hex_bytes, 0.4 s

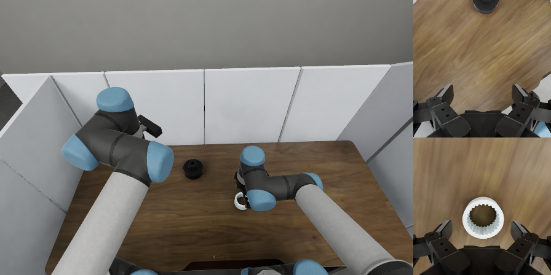R 143 855 414, 0 100 0, 31 0 -95, 85. L -221 610 403, -1 100 1, 78 1 -62, 85. Camera 912, -1 75 66, 100 1 0

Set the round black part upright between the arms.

7FE80A80C80080080000198080391E70585991F005
